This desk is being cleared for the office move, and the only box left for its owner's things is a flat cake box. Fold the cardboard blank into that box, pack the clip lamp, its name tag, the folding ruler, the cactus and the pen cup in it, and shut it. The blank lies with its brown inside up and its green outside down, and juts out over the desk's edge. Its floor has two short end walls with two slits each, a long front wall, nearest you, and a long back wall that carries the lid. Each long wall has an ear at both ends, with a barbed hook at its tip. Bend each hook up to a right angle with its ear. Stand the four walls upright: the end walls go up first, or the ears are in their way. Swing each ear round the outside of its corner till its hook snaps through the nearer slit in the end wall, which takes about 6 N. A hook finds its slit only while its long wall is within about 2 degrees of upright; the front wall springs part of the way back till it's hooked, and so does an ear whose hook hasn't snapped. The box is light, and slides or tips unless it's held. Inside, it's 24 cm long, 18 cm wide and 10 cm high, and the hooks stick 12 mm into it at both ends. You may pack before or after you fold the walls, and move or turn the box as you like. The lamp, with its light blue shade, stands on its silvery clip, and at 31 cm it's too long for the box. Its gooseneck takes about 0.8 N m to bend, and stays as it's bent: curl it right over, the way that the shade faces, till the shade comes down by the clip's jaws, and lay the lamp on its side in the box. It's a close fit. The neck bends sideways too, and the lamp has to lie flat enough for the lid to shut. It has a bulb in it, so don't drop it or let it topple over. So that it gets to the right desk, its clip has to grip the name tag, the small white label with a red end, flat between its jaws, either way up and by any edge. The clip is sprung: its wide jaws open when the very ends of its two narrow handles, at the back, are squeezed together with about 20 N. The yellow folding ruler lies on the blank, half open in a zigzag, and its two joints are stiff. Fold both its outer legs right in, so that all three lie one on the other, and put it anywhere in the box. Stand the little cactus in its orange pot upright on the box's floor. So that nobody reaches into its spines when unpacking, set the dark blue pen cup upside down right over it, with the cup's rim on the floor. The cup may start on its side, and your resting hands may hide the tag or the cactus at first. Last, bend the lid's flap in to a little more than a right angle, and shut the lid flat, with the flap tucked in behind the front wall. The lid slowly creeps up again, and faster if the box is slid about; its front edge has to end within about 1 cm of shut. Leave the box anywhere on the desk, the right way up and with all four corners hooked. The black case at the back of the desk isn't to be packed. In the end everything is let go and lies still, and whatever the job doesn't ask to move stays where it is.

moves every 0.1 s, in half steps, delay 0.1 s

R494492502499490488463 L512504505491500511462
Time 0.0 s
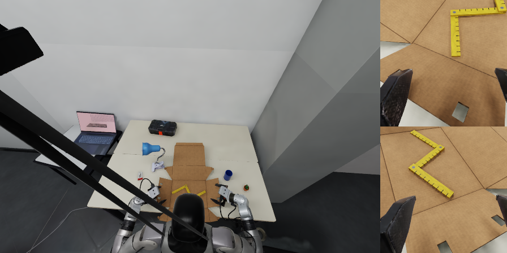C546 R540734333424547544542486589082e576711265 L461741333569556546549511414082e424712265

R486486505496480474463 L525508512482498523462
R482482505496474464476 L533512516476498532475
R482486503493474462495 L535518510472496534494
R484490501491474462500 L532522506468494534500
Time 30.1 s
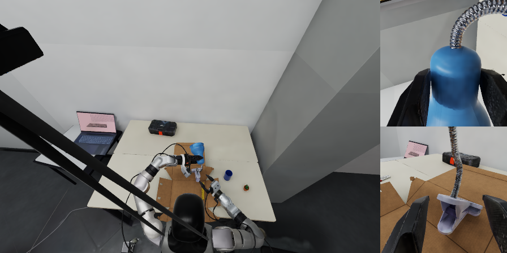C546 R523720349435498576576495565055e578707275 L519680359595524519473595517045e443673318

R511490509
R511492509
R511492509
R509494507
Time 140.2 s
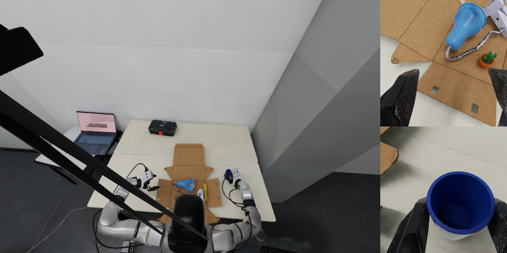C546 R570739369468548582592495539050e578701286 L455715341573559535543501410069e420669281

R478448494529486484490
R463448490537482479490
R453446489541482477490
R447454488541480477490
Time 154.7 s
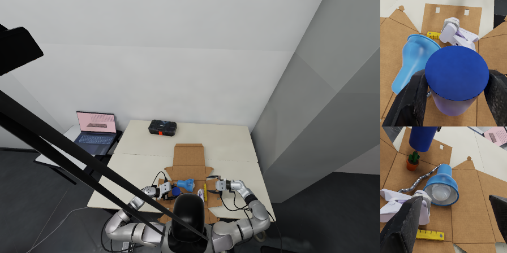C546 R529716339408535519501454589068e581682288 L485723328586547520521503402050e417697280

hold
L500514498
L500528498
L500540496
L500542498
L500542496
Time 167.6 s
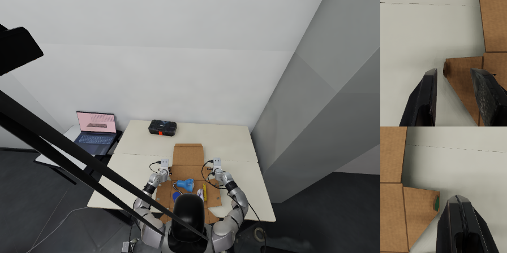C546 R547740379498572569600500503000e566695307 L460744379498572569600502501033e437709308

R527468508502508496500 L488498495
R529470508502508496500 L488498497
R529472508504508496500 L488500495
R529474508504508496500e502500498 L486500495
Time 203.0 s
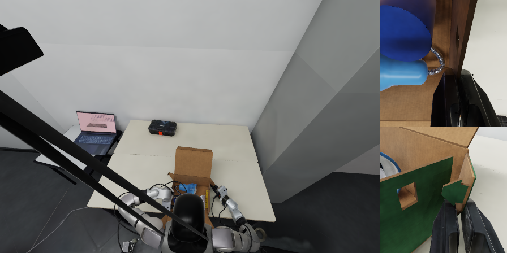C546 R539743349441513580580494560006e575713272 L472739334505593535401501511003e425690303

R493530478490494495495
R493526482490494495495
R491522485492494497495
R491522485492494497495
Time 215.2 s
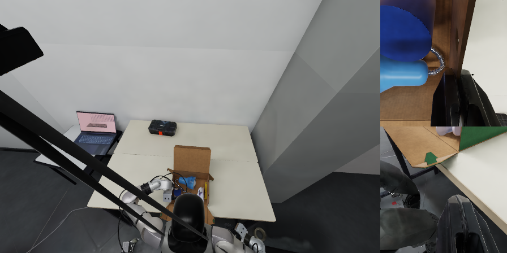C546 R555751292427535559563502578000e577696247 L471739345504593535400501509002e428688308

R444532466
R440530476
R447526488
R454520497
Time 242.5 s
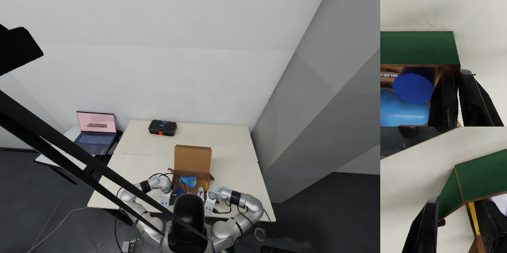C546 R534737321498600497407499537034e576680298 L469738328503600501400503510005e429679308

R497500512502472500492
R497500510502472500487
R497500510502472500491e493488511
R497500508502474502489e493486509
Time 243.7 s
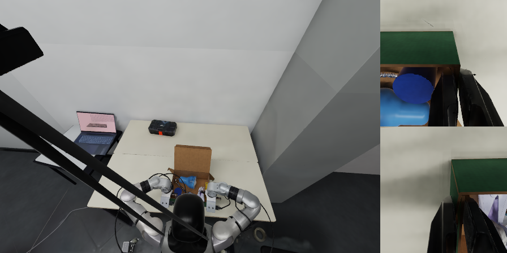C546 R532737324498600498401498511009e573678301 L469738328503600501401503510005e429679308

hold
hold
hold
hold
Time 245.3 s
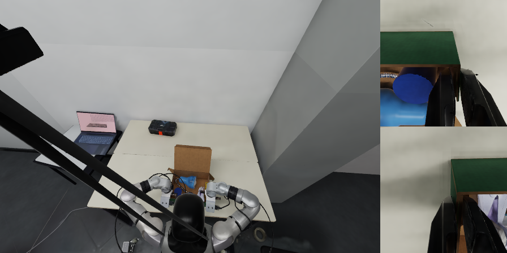C546 R532737324499600498401499511015e573678302 L469738328503600501401503510014e429679308

hold
hold
hold
hold
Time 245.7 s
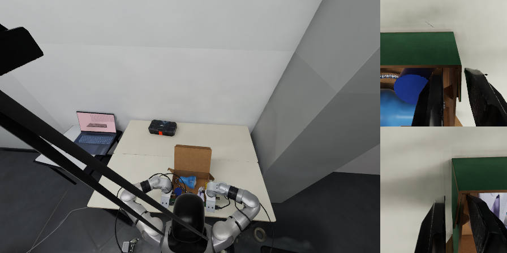C546 R532737324499600499401499512022e573678302 L469738328503600501401503510021e429679308

R498476500 L498470502
R498450500 L498440502
R501440512504496500525 L501438512502508498540
R503448522506490502525 L504456524504518496540
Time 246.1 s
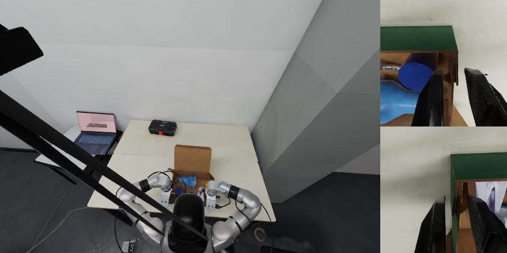C546 R532731325498600500401498512032e573676301 L469731330503600503401503511034e429677308

R509470549514482501514 L503482544510530493527
R515486571522478502500 L504492556513538491508
R512496559520482501500 L499500546512528493500
R512496563520480501500 L495502546510528495500
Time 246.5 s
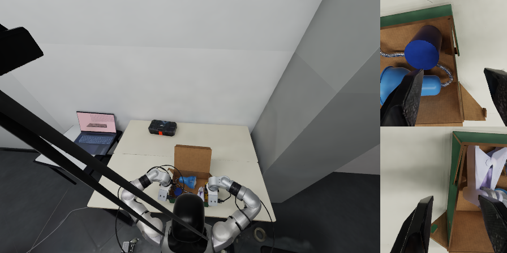C546 R533727333497600508400497502046e572675302 L470728337508599507404506527060e431677310

R511498571522476502500 L498502552512532493500
R510498559518482501500 L499502544510526495500
R514498563520482501500 L493502547512526495500
R513496571522478502500 L498500552514532493500
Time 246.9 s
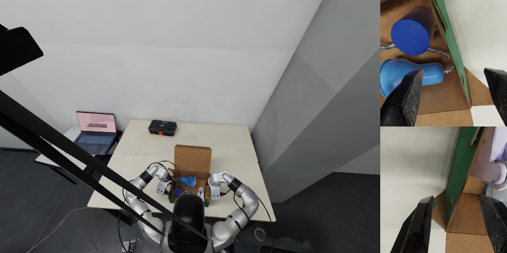C546 R535727343495598518401497490046e571676304 L471728345514598512410507543061e435679314

R512496561520482501500 L497502544512526495500
R516494563520482501500 L491498551514526497500e517496513
R513494567522480502500 L490498553514528495500e510478505
R514496561520482501500 L485500551516524503500
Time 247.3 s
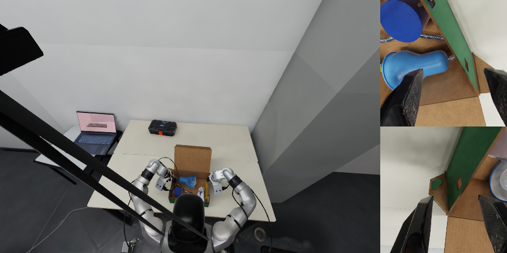C546 R536728354489595529403496475046e569677306 L472728353524596514421511560061e438682317

R512494535512492499500 L485504551514524503500
R505494516506498500500 L497502546512528497500
R498494506 L493504551514528499500
R496494504 L492506533510518501500
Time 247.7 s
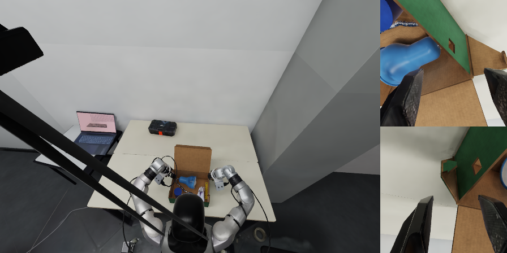C546 R538728358489594533404498472046e568678307 L472728361529594517432508573061e440678317

R496496504 L490508527508514501500
R496496504 L492504523506512500500
R496496504 L492502527508512499500
R498496502 L492504523506510502500
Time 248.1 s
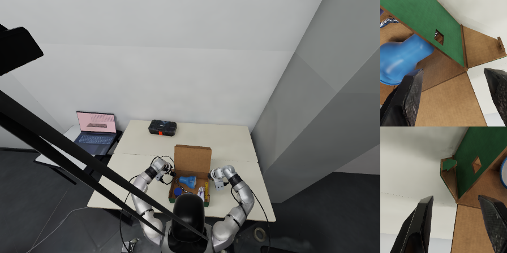C546 R538727358488594533404498472046e568678308 L472729365532593518438506578061e441675317

L496502522506512502500
L498500522506512502500
L494500522506512502500
L493502517504508502500
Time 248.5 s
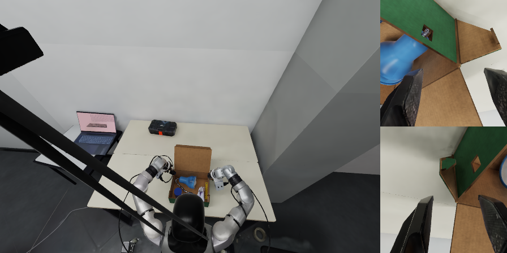C546 R538727358488594533404498472046e568678308 L472729368534592518442505582061e442674318

L493500511
L494500506
L494498504
L494498504
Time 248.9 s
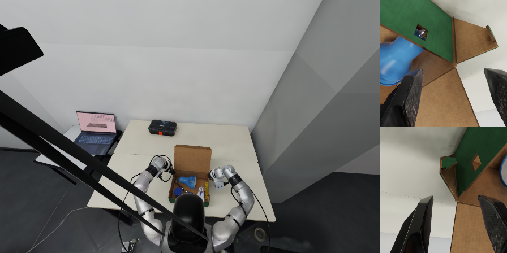C546 R538727358488593534404498472046e568678308 L472730369535592518444505583061e443673318

L496498504
L496498504
hold
hold
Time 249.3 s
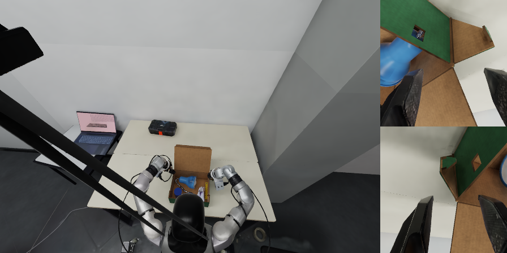C546 R538727359488593534404498472046e568678308 L471729369534592519444504583061e443673318

hold
hold
R497520508 L504518506500502500500
R495538516 L509538509500506500500
R494554522500502500500 L513554513500508500500
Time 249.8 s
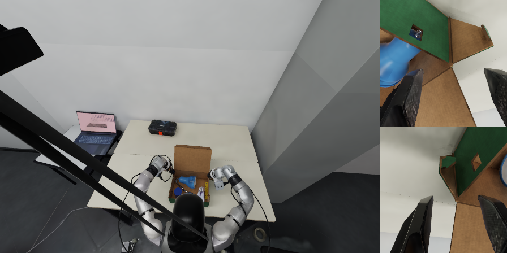C546 R537728359488593534404498471046e567679308 L472731370534592519446503584061e444674319

R496556522 L507554514
R499542514 L503536512500504500500
R502522502498520498480 L494518502500484500494
R501510492498536498480 L490508495500466500494
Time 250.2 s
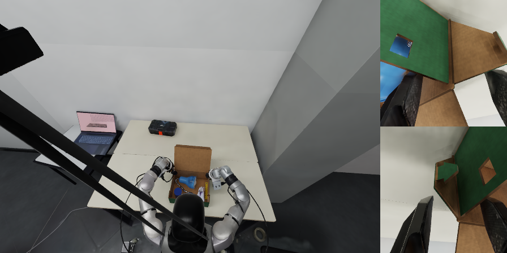C546 R537736363490593535403499475038e565683310 L474738372535592518448502586059e447678321

R493508484496546502481 L489506487498452500500e485480491
R499506484498546500490 L487506485496450500500e485482491
R499506484496538500494 L491508481494452498500
R499506484496528500500 L493510478494454498500
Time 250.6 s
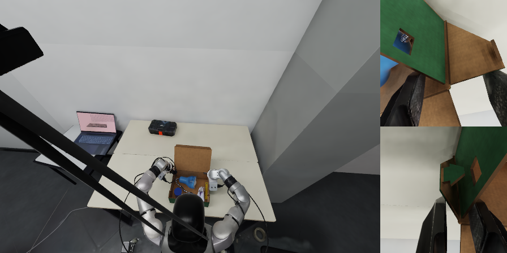C546 R536736362499593538400499501019e566686309 L472738372527592529427500568055e445676319

R495506488496518500494 L497508478494458496487
R491506491496510500494 L498508478494462496487
R491508493496504500491 L502508478494468496492
R491508493496502500494 L500508478494472498500
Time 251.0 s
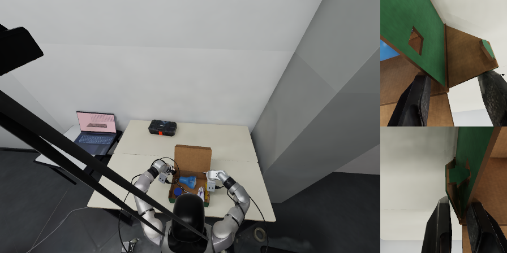C546 R536736361502593537400499509013e566687309 L471737371521591534414500552044e443676318

R491508493 L502508478494476496490
R491506493 L503508480494478496491
R492506495 L503508480494478496486
R491508493 L501508480494476498490
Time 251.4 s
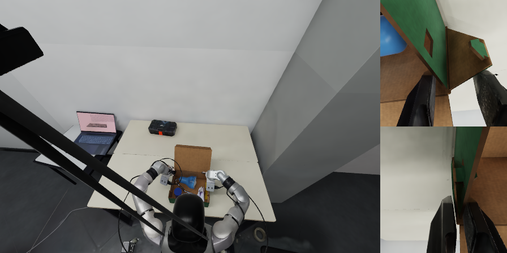C546 R536736361503593537401499510009e565687310 L471737369516592537408501539033e441677318

R493508492 L501508482494472498487
R494506494 L499510482494468498491
R494506494 L499510484496470498494
R496508494 L499510484496474498500
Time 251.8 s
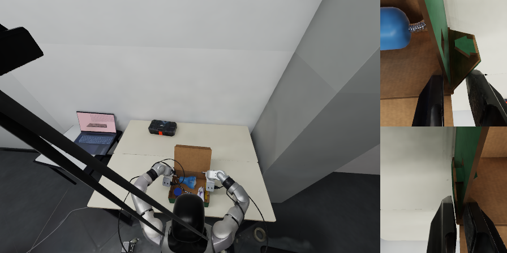C546 R535736361503593537401499510009e565687310 L471737368510591540402501522019e440677317

R496506494 L501508484494482498493
R496506494 L503510484494488496493
R496506494 L505510486494494496491
R498506496 L505510488494498498494
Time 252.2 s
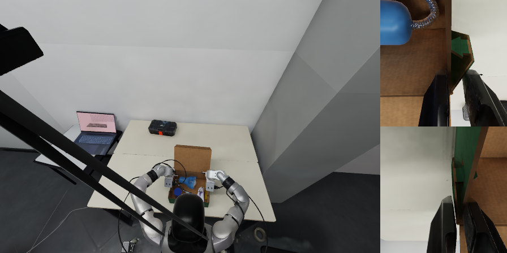C546 R535736361503593536401499511009e565687310 L472737367507591541401502514012e440678317

R498506496 L505510488494498498500
R498504496 L505510488494498500500
R498504496 L505510488494500498500
R498504496 L505510488494500498500
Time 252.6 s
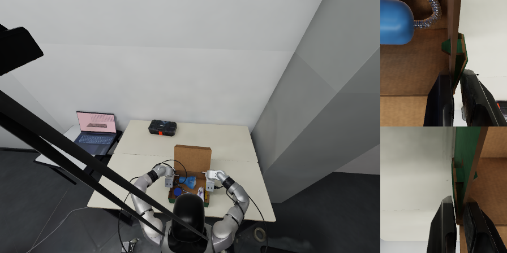C546 R535736361503593536401499511009e565687310 L472737367506591541401501513009e440678317

R498504496 L505510488494502498500
R498504496 L503510488494500498500
R498504496 L505510488494500498500
R498504496 L505510490494500498500
R498504498 L503508490
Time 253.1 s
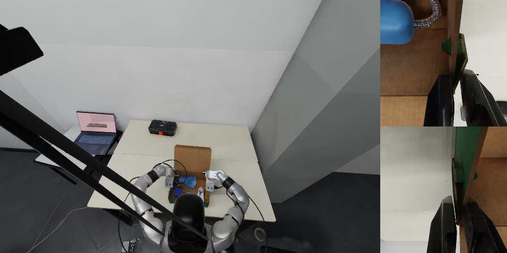C546 R535736361503593536401499511009e565687310 L472737367506591540401501512009e440678317

L503508490
R503490508 L501508492
R503490508 L501508492
R503490508 L502506494
R503492508 L502506494
R500492506 L502508494
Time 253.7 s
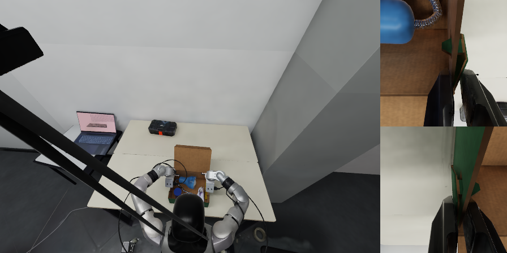C546 R535737360503594534400499509008e565687310 L472737367506591540401501511009e440678317

R500494504 L502506494
R500496504 L502506494
L502506494
L502506494
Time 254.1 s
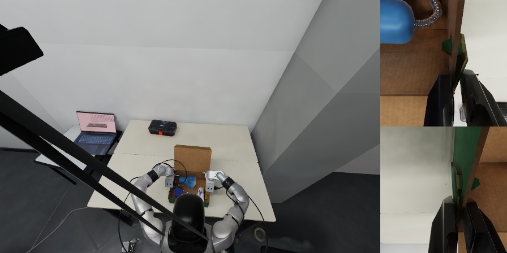C546 R535737360503594535400499510008e565687310 L472737367506591540401502511009e440678317

L502506494
L502506494
R500500500500500500492 L502506494498502500491
R500500500500500500492 L502506494498502500491
R502502498500500500495 L498506494
R502500498500500500495 L498506494
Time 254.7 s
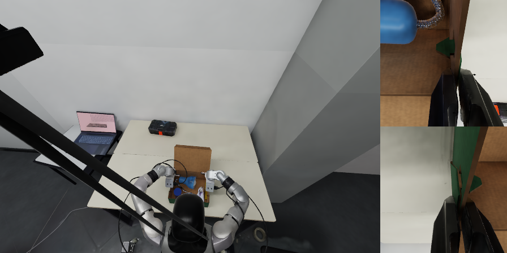C546 R535736361502594535400499509005e565687310 L472737366507592540401502511005e440678317

R502500498500500500495 L498506494
R502502500 L498506496
L498506496
L498506496
L498506496
L498506496
L498506496
L498506496
L498506496
L498506496
L498506496
L498506494
L498506496
L498506496
R499500490 L497506486
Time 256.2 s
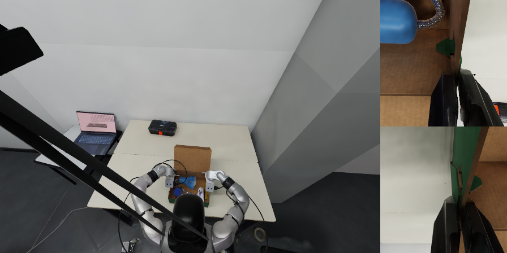C546 R535736360502594535400498509005e565687310 L472737366507591540401503511005e440678317

R499500484 L497506480
R499500480 L496506474
R499500486 L497506480
R499500484 L499506480
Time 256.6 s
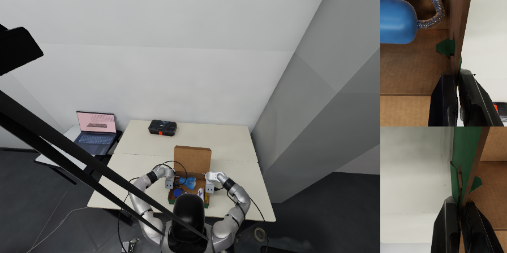C546 R534737359501593536400498509005e567687309 L472737365507591541401502511005e438678316

R501500482 L498506478
R501500480 L498506474
R499500482 L498506476
R499500488 L499506482
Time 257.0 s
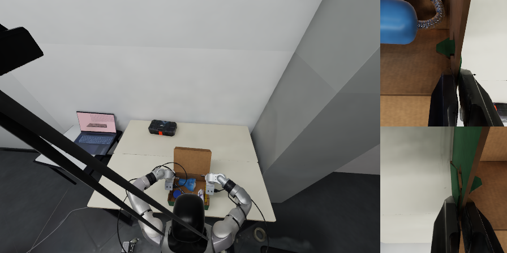C546 R534737356501593536400498509005e568688308 L472737362507591541401502511005e437678315

R501500492 L499506488
R502500496 L499506492
R502500496 L499506492
R502500496 L499506492
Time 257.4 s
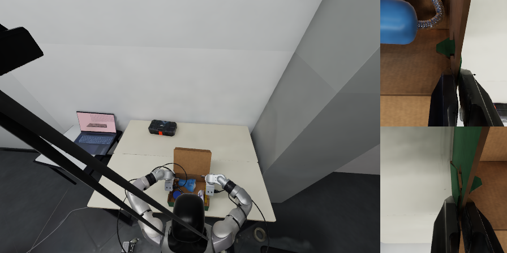C546 R534737356501593536400498509005e568688307 L472737362506591541401502511005e436678315

R502500496 L499506492
L499506492
L499506492
L499506492
L499506492
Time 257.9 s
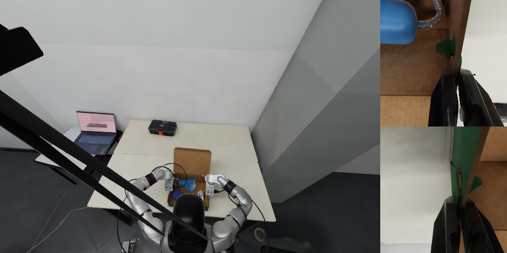C546 R534736355502593536400498509005e568688307 L472737361506591540401502511005e436678315

L499506492
L499506492
L498506494
R500500500500500500518 L500506494496502500518
R500500500500500500518 L500506494496502500518
R498500502500500502513 L498500502500500500513
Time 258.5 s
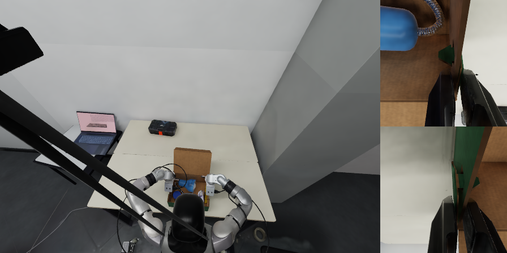C546 R535737355503594535400499509014e568688307 L472739359507593537401502513014e436678315

R496500502 L497486516508496499500
R496500502 L497486516508496499500
R496500500 L497488512506498500500
L499490508
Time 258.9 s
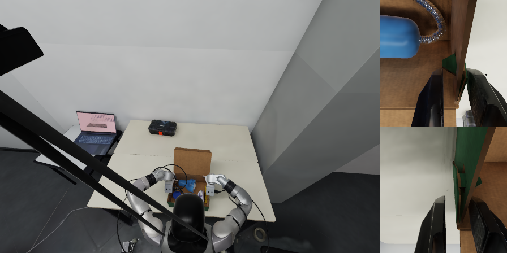C546 R535737355503594535400499510022e568687307 L472740359507593536401502513021e436678315

R496470500 L500468504
R498440500 L500444502
R519428489 L499444480
R542438473 L499460456
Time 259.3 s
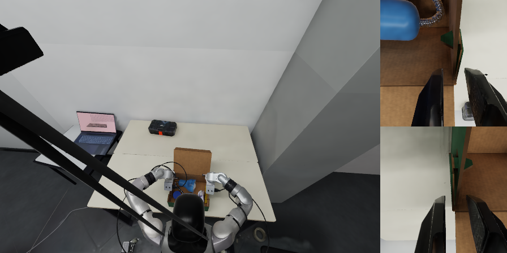C546 R535729355501593536400498510022e570684306 L472731360506592539401502513021e435676313

R540460471 L501478454
R538466471 L506490441494502498500
R544470469 L503498428494500498500
R556468466 L500502418494500498500
